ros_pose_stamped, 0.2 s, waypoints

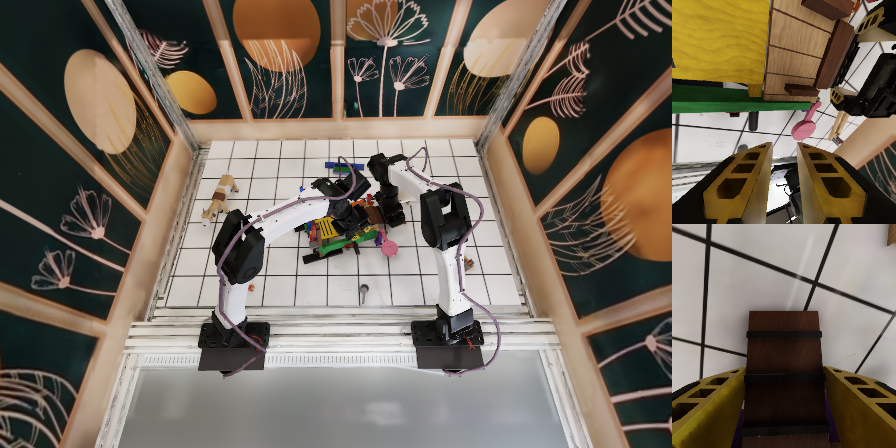R 389 -173 39, -1 -13 -99, -95 -31 5, 70. L 273 -65 125, 3 -41 -91, 46 -81 38, 20. Camera -182 3 951, 51 1 -86, -1 -100 -1
right_pose: {position: {x: 0.3886, y: -0.1728, z: 0.0388}, orientation: {x: 0.807, y: -0.586, z: 0.034, w: 0.058}}
right_gripper: {position: 0.0698}
left_pose: {position: {x: 0.2733, y: -0.0647, z: 0.1246}, orientation: {x: 0.949, y: 0.234, z: -0.034, w: 0.207}}
left_gripper: {position: 0.0204}

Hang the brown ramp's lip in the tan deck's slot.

right_pose: {position: {x: 0.3874, y: -0.1709, z: 0.0378}, orientation: {x: 0.807, y: -0.586, z: 0.037, w: 0.059}}
right_gripper: {position: 0.0344}
